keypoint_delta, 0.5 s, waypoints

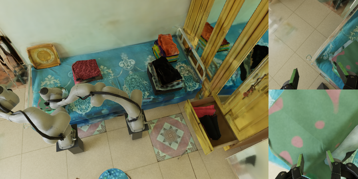R -831 1641 859, -20 96 19, 66 -1 75, 56. L -1052 1315 698, -44 87 22, 44 0 90, 88. Camera 2207, 0 85 52, 100 0 0

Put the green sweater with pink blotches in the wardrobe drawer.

R499515502503499502497500495 L500500500500500500500500500
